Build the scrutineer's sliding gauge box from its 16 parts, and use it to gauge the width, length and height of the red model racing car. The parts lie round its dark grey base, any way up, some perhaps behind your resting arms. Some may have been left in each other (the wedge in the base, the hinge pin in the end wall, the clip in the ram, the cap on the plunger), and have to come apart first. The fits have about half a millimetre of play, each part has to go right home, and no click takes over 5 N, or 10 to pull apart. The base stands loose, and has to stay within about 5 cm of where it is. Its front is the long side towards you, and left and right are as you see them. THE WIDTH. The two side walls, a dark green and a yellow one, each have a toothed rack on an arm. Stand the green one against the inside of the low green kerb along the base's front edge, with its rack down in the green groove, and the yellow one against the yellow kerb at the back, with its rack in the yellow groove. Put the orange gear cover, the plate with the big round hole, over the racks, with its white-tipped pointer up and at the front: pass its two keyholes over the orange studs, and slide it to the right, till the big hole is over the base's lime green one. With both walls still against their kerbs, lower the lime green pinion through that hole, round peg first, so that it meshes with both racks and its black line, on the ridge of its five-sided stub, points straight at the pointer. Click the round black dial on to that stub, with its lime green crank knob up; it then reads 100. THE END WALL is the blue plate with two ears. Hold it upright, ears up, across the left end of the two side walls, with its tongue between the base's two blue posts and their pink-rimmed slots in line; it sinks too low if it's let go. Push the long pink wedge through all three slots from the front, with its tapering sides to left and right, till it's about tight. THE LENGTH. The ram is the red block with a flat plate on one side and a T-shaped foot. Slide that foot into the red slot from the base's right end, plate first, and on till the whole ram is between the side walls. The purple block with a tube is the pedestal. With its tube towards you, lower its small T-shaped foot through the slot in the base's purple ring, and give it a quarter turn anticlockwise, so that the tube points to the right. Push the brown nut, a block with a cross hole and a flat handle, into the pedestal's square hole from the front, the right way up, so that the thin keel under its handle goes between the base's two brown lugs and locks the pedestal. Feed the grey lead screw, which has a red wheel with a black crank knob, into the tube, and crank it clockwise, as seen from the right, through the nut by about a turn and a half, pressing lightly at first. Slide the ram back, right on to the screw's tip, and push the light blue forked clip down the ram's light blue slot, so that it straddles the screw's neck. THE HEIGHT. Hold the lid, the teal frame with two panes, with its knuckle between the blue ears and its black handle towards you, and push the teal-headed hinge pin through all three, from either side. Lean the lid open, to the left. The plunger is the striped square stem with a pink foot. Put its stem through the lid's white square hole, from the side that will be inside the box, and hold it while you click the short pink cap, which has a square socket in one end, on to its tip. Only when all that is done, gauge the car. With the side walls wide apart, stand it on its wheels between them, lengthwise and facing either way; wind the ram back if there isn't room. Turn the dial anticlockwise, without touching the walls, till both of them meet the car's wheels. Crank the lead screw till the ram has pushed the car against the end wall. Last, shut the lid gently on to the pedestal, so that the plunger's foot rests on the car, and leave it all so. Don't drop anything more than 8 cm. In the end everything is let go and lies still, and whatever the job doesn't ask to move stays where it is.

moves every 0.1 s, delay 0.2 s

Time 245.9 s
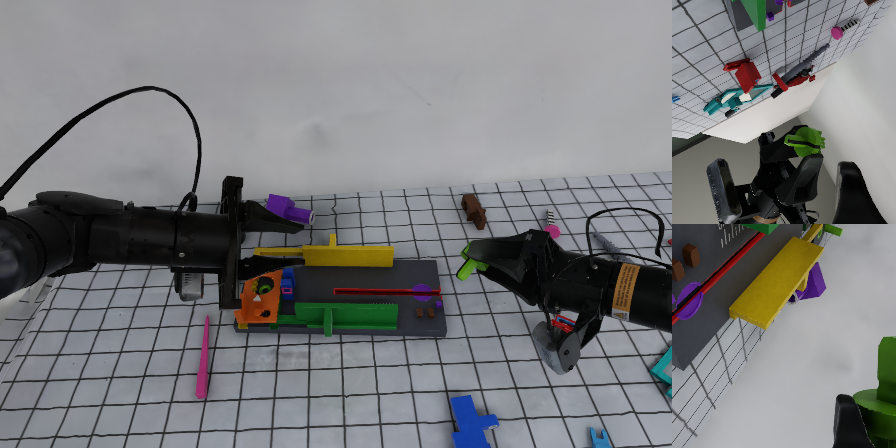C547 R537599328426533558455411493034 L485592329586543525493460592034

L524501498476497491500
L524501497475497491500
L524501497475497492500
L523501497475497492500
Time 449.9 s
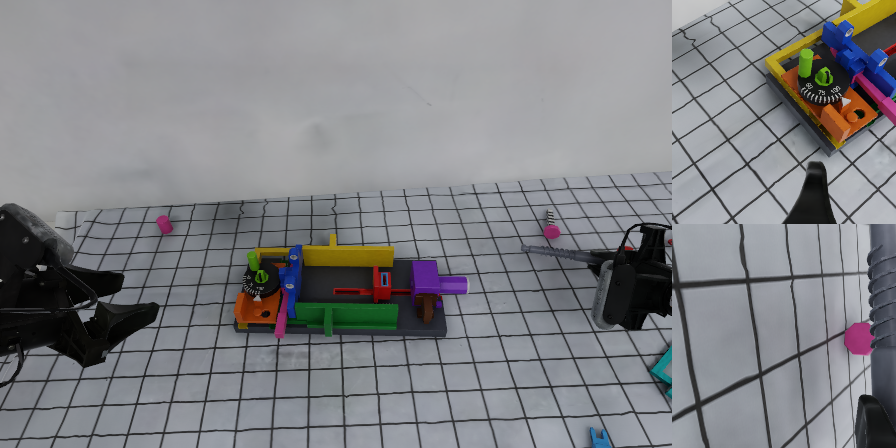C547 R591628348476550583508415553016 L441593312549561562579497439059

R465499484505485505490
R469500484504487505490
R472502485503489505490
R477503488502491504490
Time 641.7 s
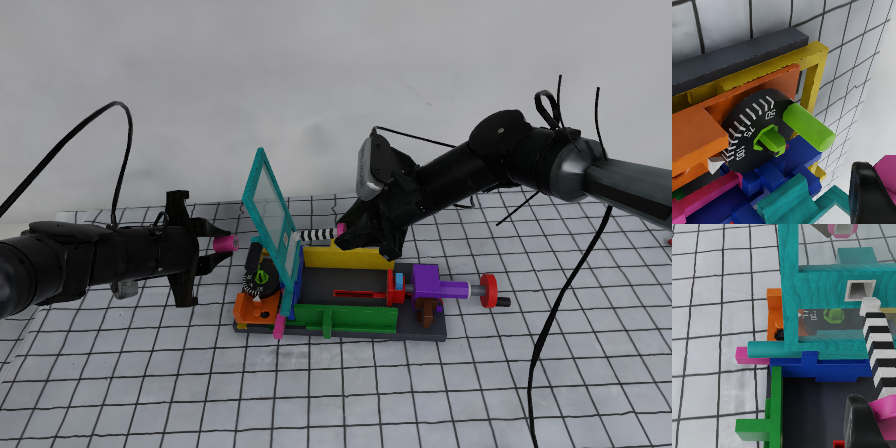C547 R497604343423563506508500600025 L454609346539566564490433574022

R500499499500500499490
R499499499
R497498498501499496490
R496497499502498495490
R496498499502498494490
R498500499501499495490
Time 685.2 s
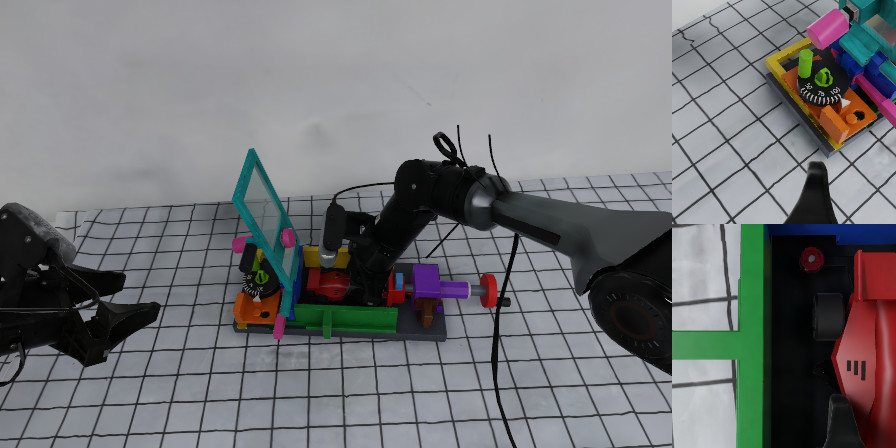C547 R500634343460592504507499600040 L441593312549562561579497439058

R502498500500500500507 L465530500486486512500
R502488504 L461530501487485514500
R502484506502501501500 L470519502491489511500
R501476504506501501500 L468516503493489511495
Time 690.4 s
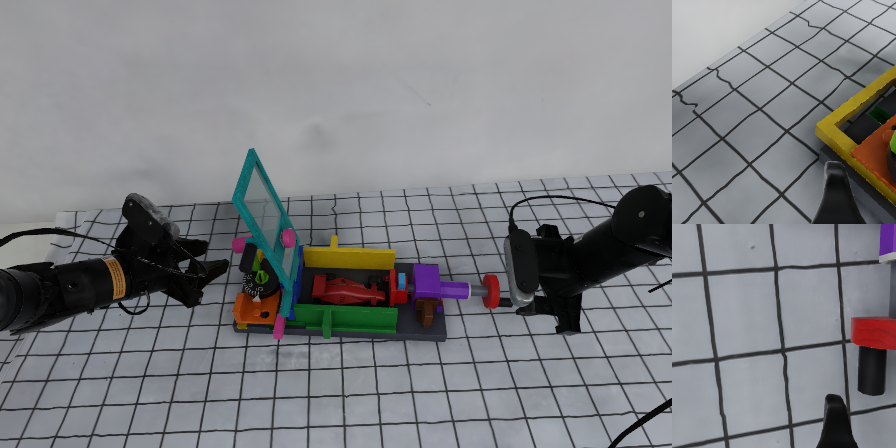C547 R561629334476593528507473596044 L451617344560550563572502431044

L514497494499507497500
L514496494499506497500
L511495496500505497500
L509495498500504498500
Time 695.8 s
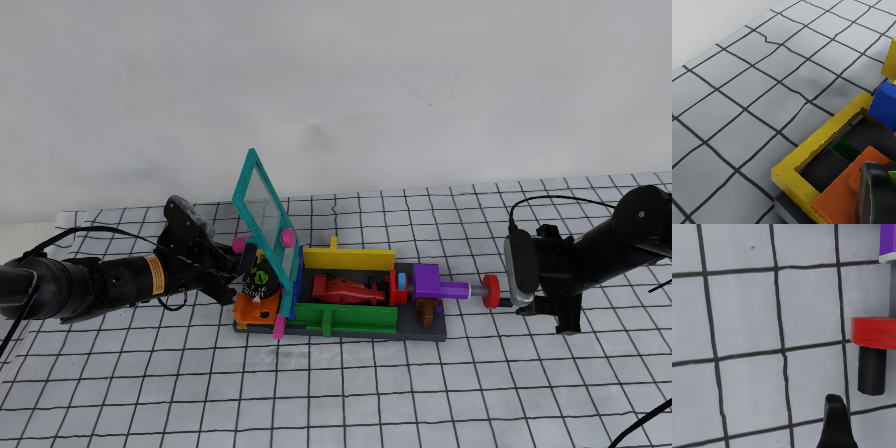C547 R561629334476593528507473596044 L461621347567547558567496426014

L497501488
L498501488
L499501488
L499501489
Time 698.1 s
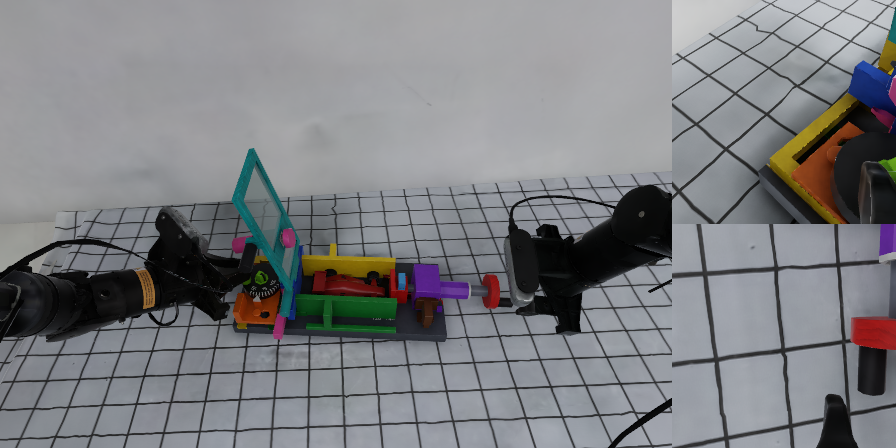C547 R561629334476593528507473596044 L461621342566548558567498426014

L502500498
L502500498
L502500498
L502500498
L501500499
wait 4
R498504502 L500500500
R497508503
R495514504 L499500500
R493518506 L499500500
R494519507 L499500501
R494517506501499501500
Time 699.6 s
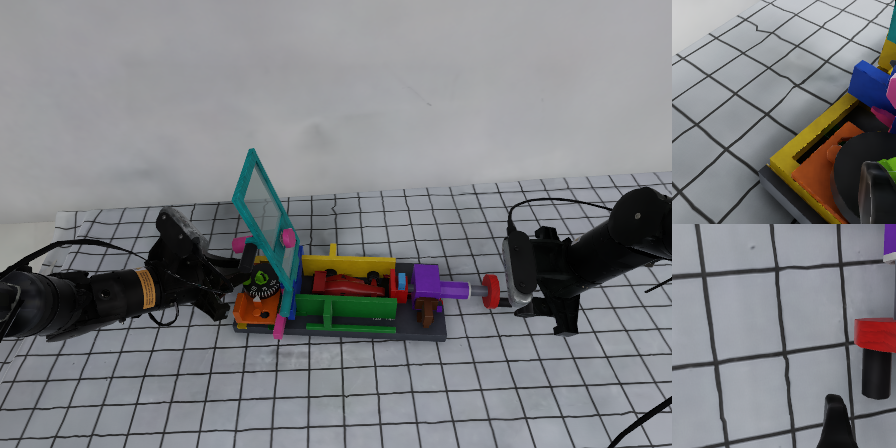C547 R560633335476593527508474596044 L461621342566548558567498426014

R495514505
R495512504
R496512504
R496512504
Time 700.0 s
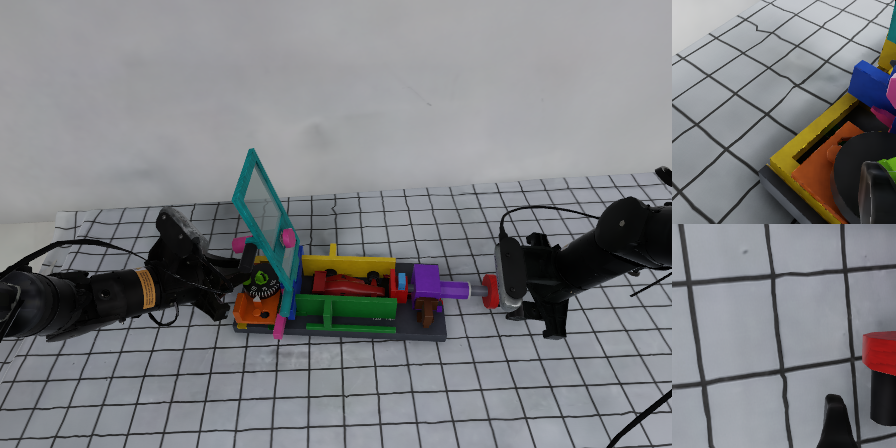C547 R559636336475593527508474596044 L461621342566548558567498426014

R496510503
R496508502
R496507502
R497506502
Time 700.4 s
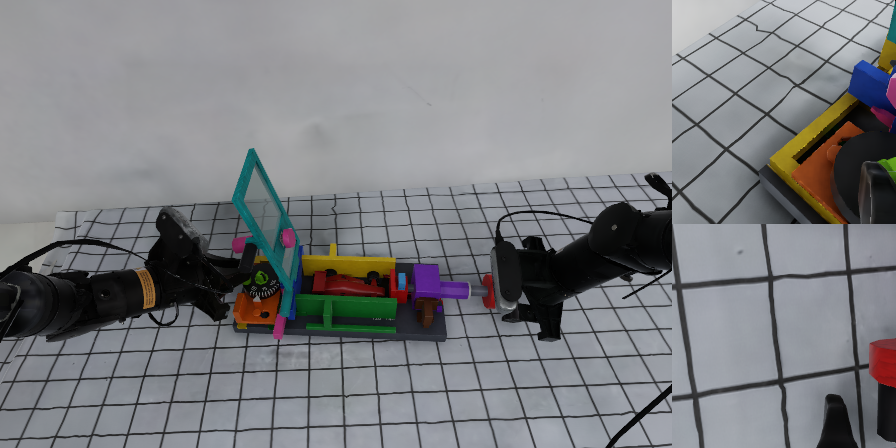C547 R559638337475593527508474596044 L461621342566548558567498426014

R497505501
R498504501
R498504501
R498504501500499499460
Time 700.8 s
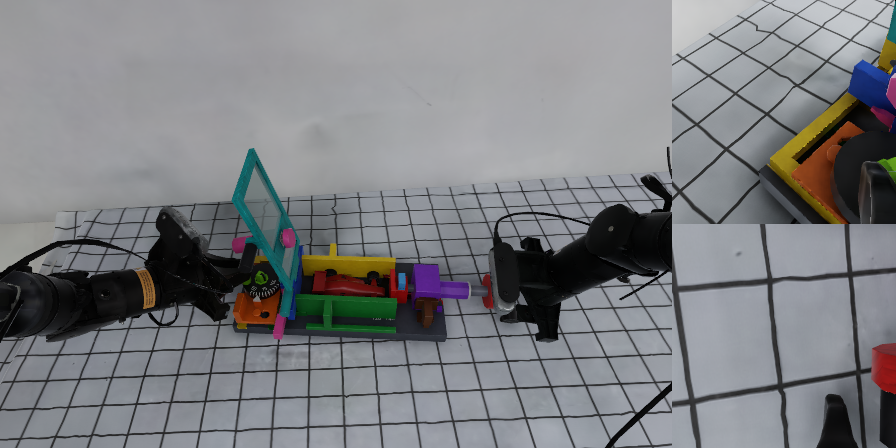C547 R559639337475593528508474596044 L461621342566548558567498426014

R498504501500499499460
R498503501500500499471
R499501501500500500487
R499501500500500500487
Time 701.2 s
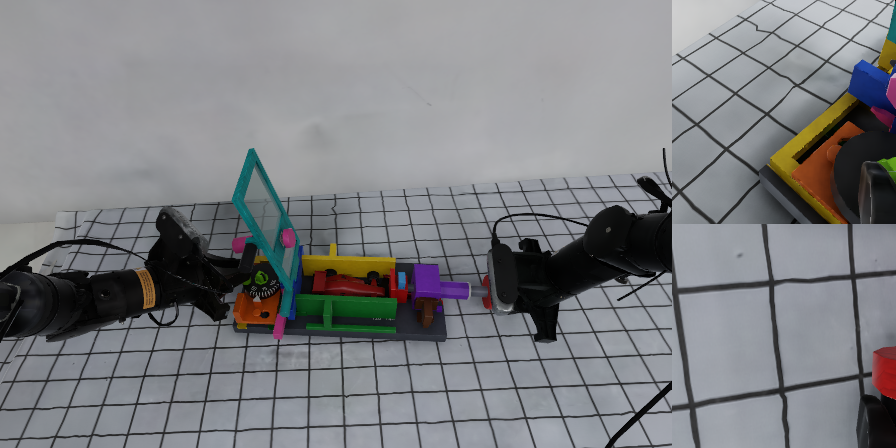C547 R558640337475593528508473596014 L461621342566548558567498426014

R499501500500499500487
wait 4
R499500497
R498500495
R498496491
R497493487
R496488486
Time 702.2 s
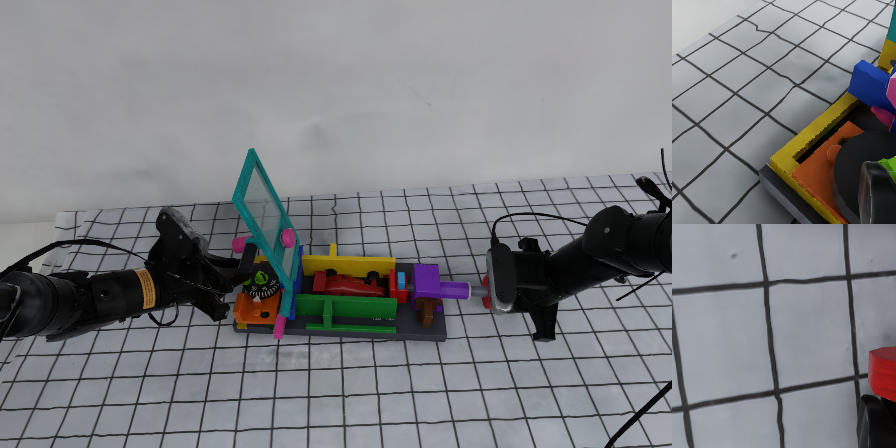C547 R558640337475593528508473596014 L460621342566548558567498426014

R496483489
R496480495
R496478498
R497478505
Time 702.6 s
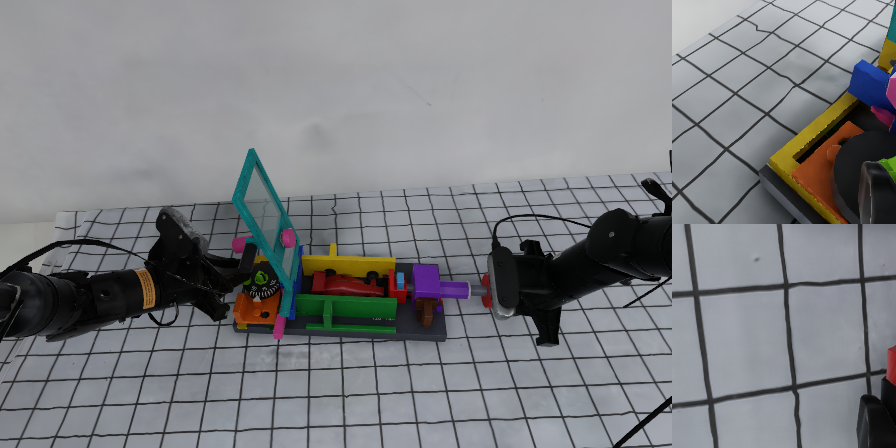C547 R558637334476593528506473596014 L460621342566548558567498425014

R497478510
R498480513
R498483513
R498485513503502501490
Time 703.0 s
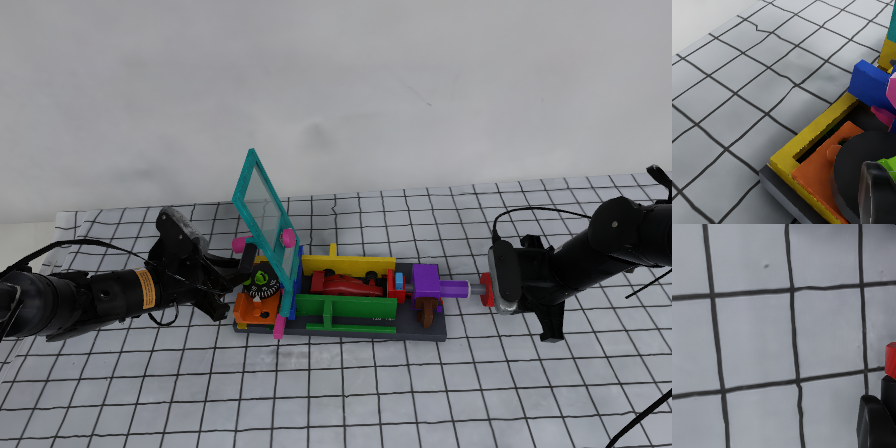C547 R557634334476594523505477597014 L460621342566548558567498425014

R498486513504502501490
R498486513505502501490
R498487513506502501490
R498487513506502502490
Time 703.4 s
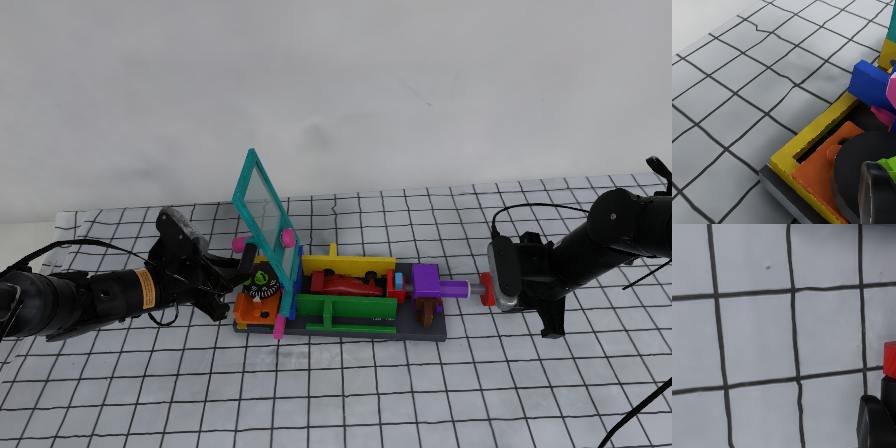C547 R557634334476595522505479598014 L460621342566548558567498425014

R498487513506502502490
R498488512505502501490
R499488512505502501490
R499489511505502501490
R499490511505502501490
R499491511505502501490
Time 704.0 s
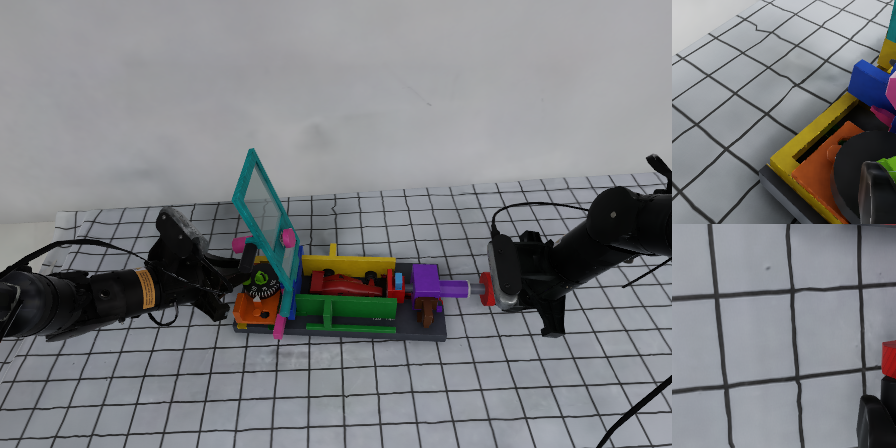C547 R557633334476595522505479598014 L460621341566548558566498425014

R499492510505502501490
R499494510504502501490
R500495509504502501490
R500496509504502501490
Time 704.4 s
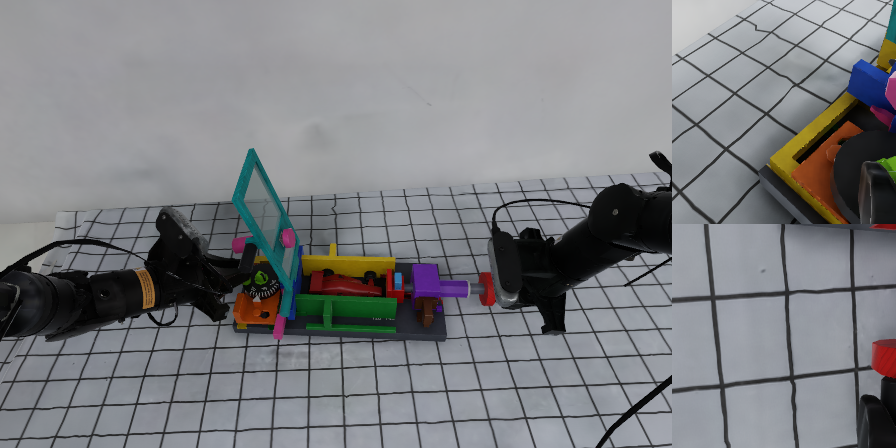C547 R557632335476594523504478597014 L460621341566548557566498425014

R500496508504502501490
R500497508503502501490
R500497508503502501490
R500499507503502501490
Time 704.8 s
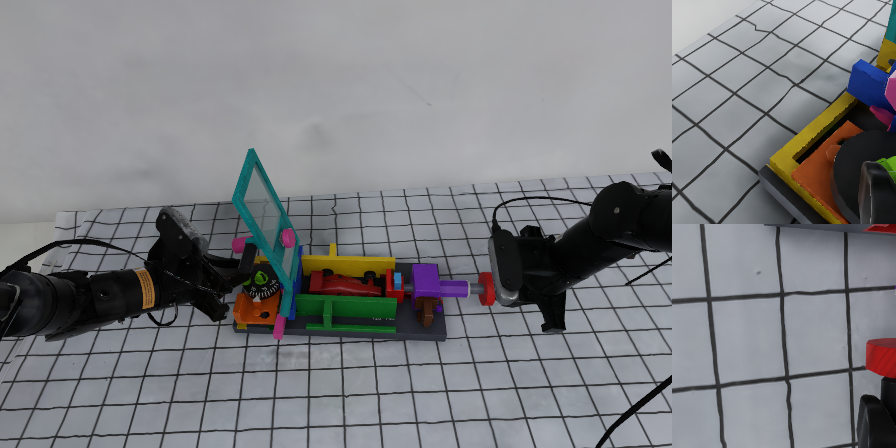C547 R557631335476594524504477597014 L460621341566548557566499425014

R500500506502503501490
R501500506502502501490
R501500506502502501490
R501501506502502500490
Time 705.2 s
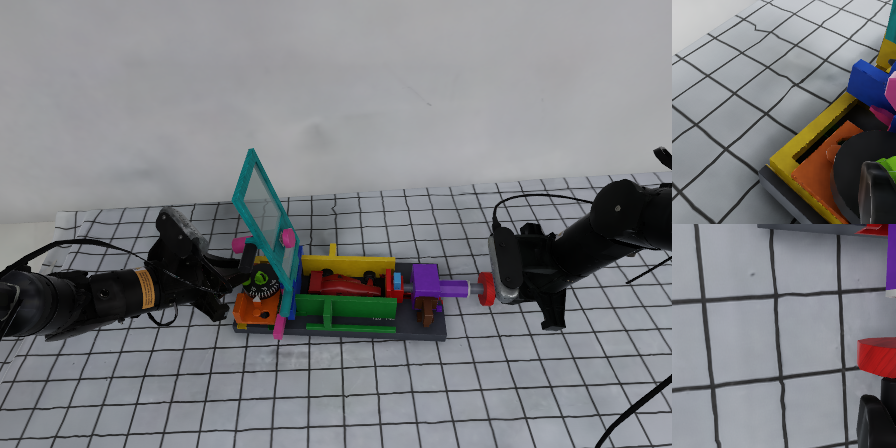C547 R557631336476594524504476597014 L460621341566548557566499425014

R500501505502502500490
R500501506502503501490
R500501506502503501490
R501501506502503501490
R500501506502502501490
R500501505502502501490
R500500508502502501490
R500500510502502500490
R500501515502502500490
R500504519502503501490
R500513513
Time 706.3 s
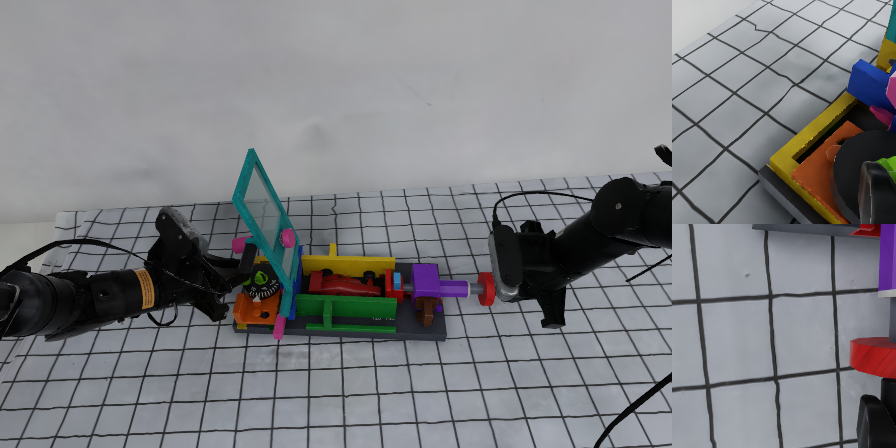C547 R557629340476593528505472596014 L460621341566548557566498425014

R500516508497501501490
R499519504497501501490
R498520501497501501490
R498517499497501500490
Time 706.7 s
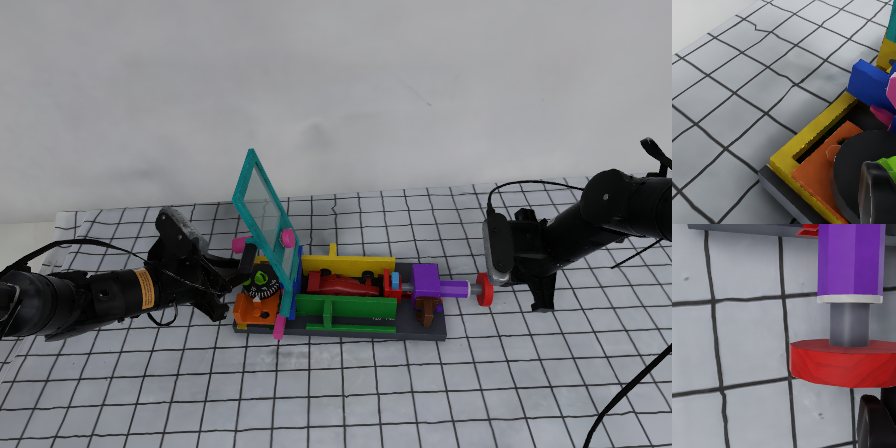C547 R556632344476593529505472596014 L460621341566548557566498425014

R498516496497501500490
R498516494497501501490
R498517493
R498517493
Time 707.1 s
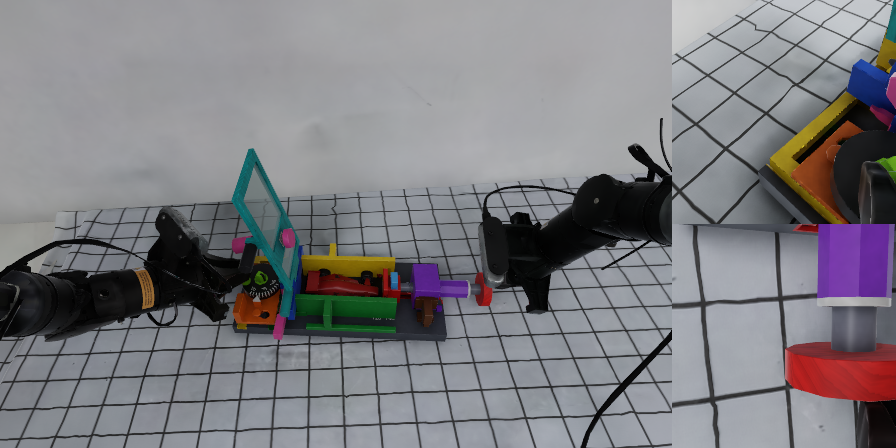C547 R556634345476593529505472596014 L460621341566548557566498425014

R498517491497502500490
R498517490497502500490
R498516490497502500490
R498514491496502501490
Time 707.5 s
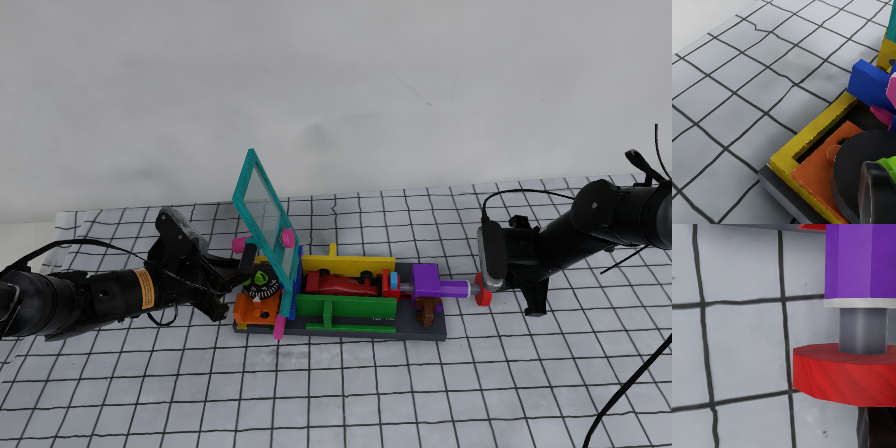C547 R556636345476592530505471595014 L460621341566548557566498425014

R498513491496501501490
R499513491496501501490
R499513491496501501490
R499512491496502500490
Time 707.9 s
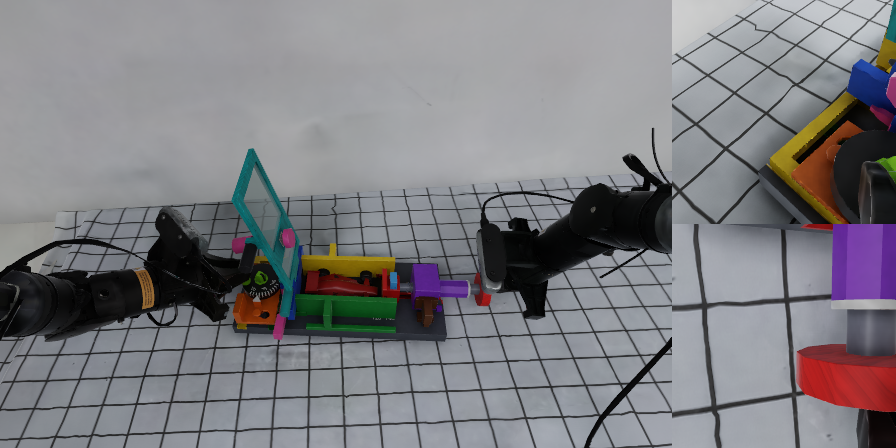C547 R556636344476592530505470595014 L460621341566548557566498425014

R498512491496502500490
R499511492496502500490
R499509493496501500490
R499507494497501500490
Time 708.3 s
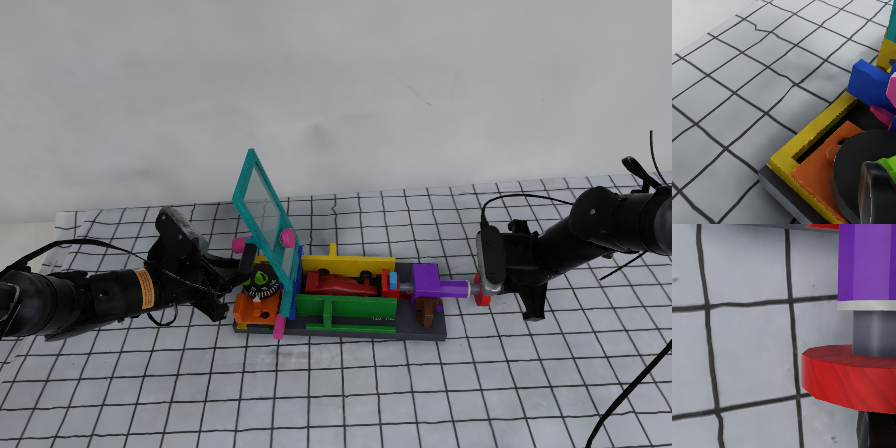C547 R556637344476592530506471595014 L460621341566548557566498425014

R499506495
R499506495
R499506495
R499506495
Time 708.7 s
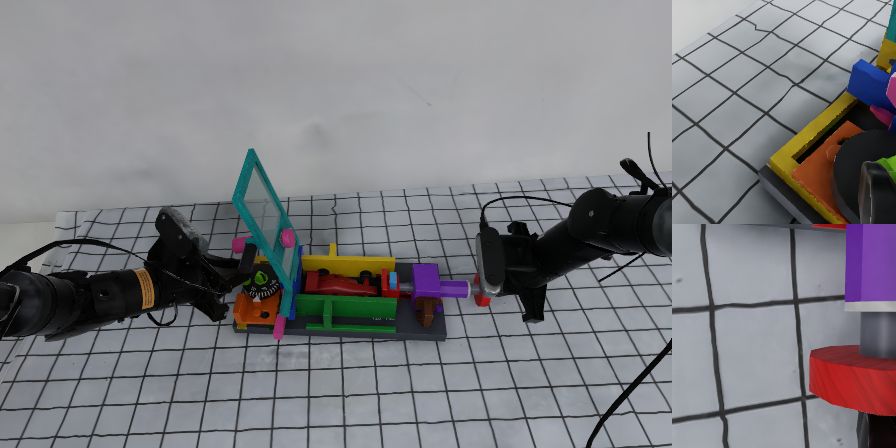C547 R556637344476592529506471596014 L460621341566548557566498425014

R499506495
R499506495
R499506495
R499506495
R499506495
R499506495
R499507494
R499508492
R498510488
R497511484
R497510481
R496508479496500500490
R496507479495499501490
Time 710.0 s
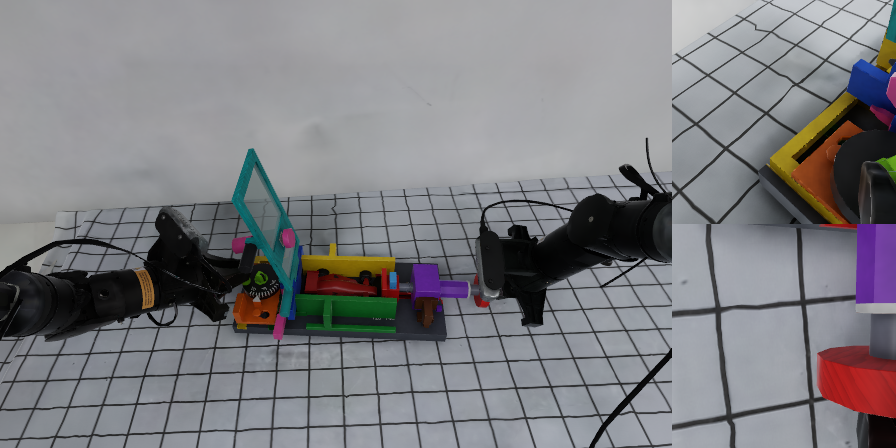C547 R556638342476592532507469595014 L460621341566548557566498425014

R496505479495499501490
R496503477494498500490
R495502476494498500490
R495501477494498501490
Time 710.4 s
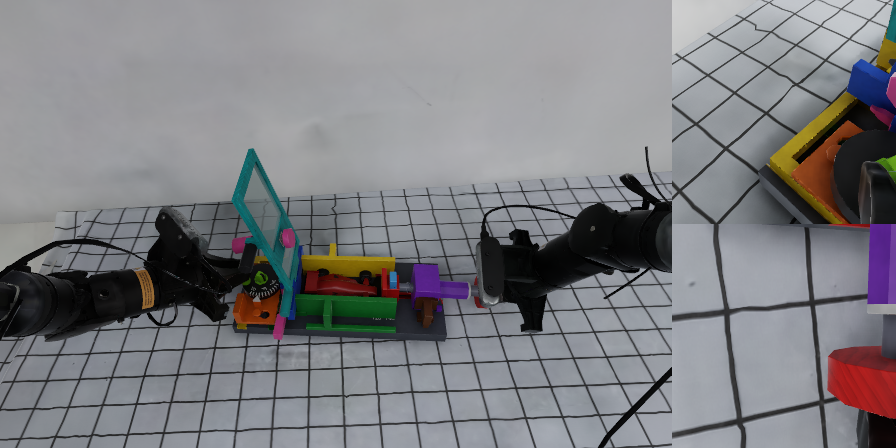C547 R556639341477591534509467594014 L460621341566548557566498425014

R495500477493497501490
R495499476493497501490
R495499476492497501490
R495499476492497501490
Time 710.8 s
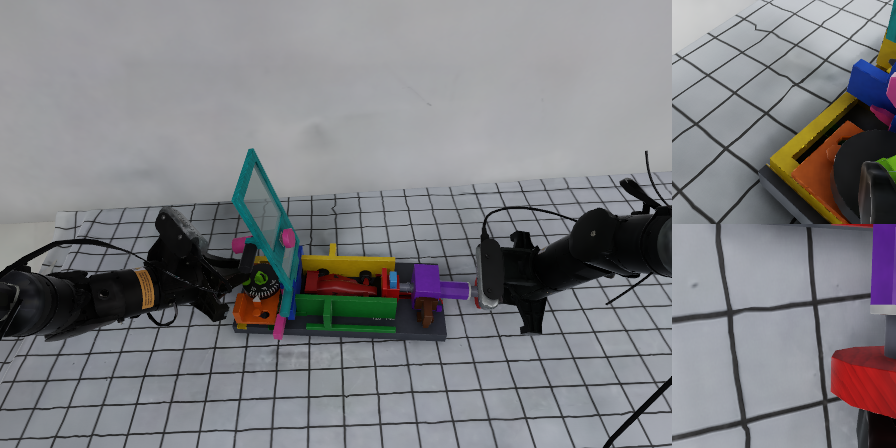C547 R556639341477591535509466594014 L460621341566548557566498425014

R495499477492497501490
R495500477492497501490
R495500477492497501490
R495499477492497501490
R495500479492497501490
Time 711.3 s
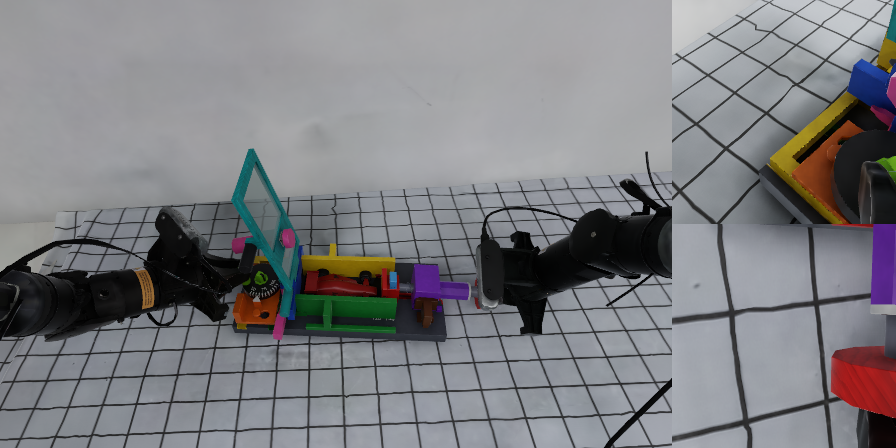C547 R556638340478591535510467594014 L460621341566548557566498425014

R496501483493496501490
R497501487495496500490
R499499495499497500490
R501500506503499499490
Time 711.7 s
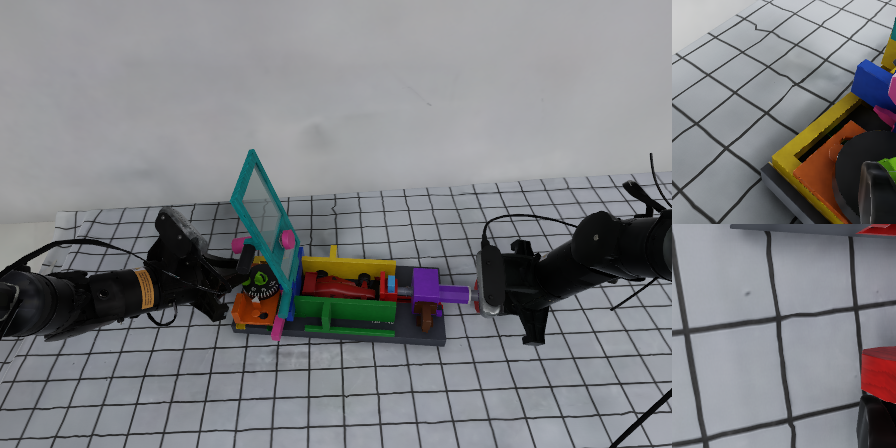C547 R554638334475593526509475596014 L460621341566548557566498425014

R501501507503499499490
R501501507503499499490
R501501506
R501501505
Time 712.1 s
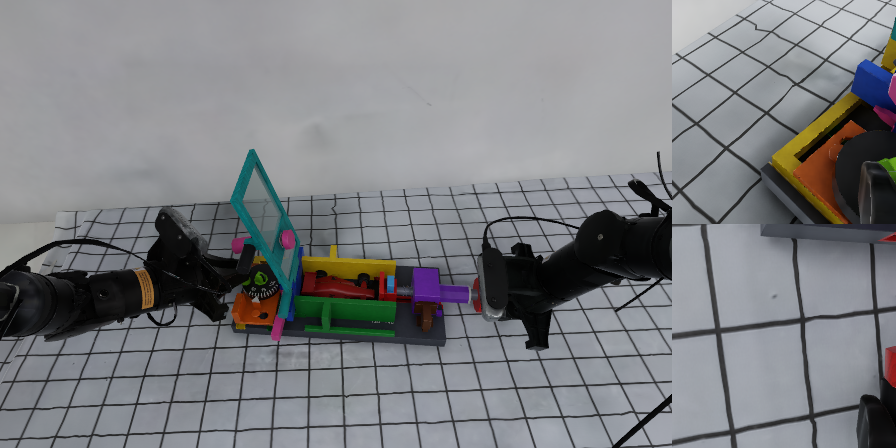C547 R554638333475593526508475596014 L460621341566548557566498425014

R501502504
R500501503
R500501502
hold
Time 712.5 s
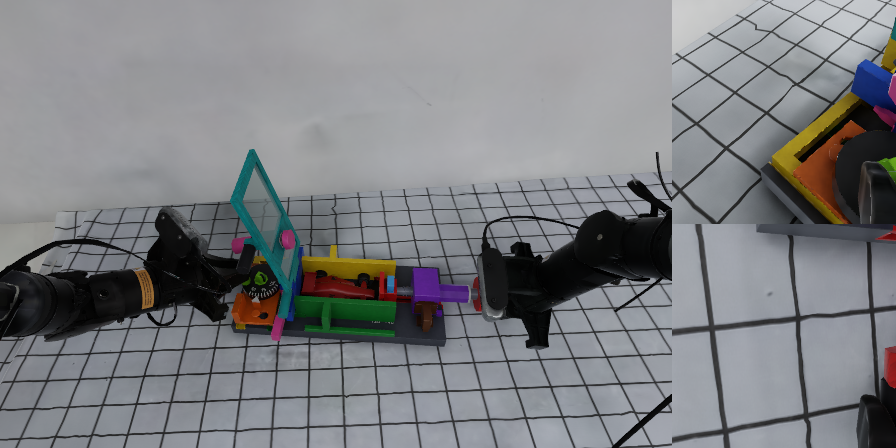C547 R554638334475593527507474596014 L460621341566548557566498425014

hold
hold
hold
hold
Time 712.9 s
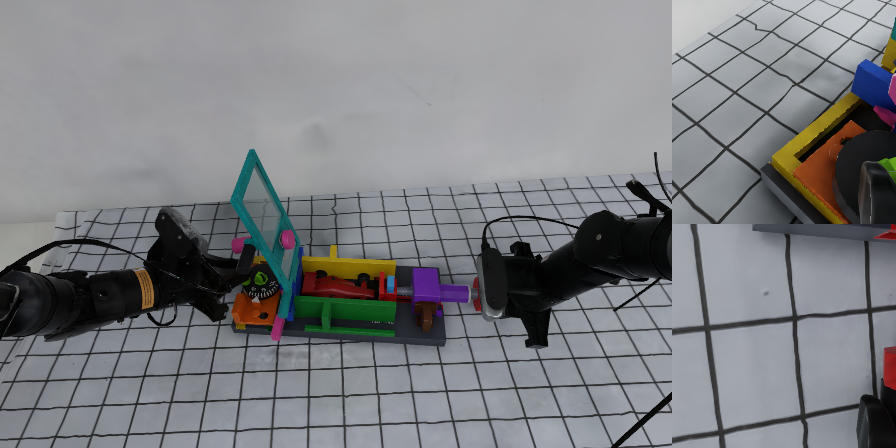C547 R554638334475593528507473596014 L460621341566548557566498425014

R500499499
hold
R500498496
R499496494
R499496493
R499495493
R500496495
R500497496
R500497496
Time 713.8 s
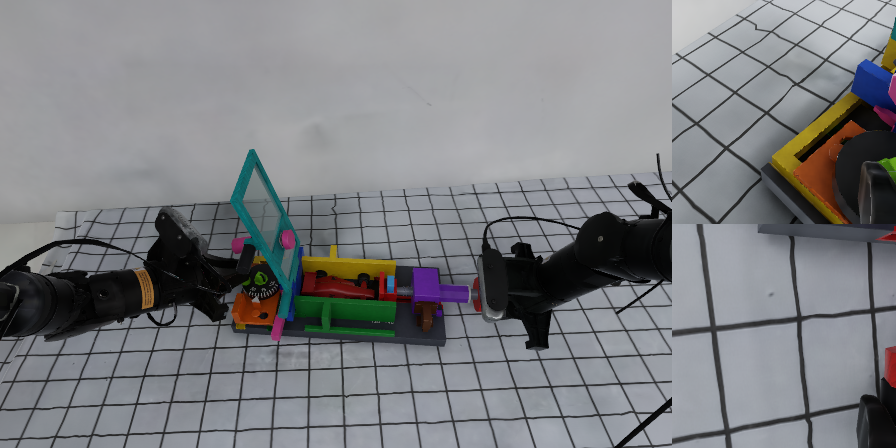C547 R554638334475593528508473596014 L460621341566548557566498425014

R500497496
R500497496
R500498497
R500498498
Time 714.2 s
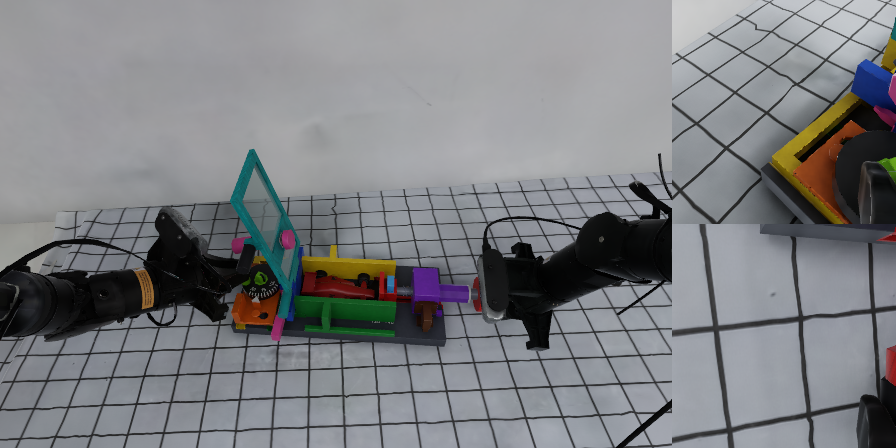C547 R554637333475593528508473596014 L460621341566548557566498425014

hold
hold
hold
hold
